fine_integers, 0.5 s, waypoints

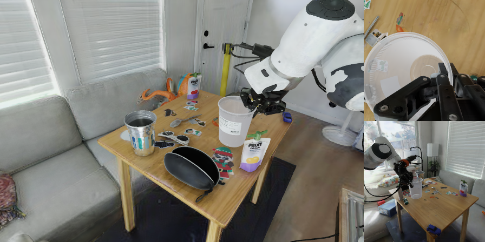R 464 3 128, 34 -37 -87, -93 -26 -25, 9. Camera 338 592 441, 47 -71 -53, -83 -56 1
46434,318,12776,23062,-18602,7822,875

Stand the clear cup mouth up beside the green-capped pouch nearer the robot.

46700,244,11402,23267,-18797,7211,923
